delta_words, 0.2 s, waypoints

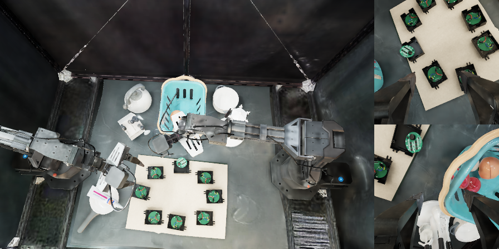R 5 778 229, -7 99 8, -46 -11 88, 54. L -161 759 104, 65 75 -14, -44 22 -87, 57. Camera 959, 1 94 34, 100 -1 0

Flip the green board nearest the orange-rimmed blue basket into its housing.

R left 10 down 31 near 34 tipaway 2 ccw 5 tipright 4 open 1 L left 26 down 5 near 3 tipnear 3 ccw 1 tipright 1 open 1
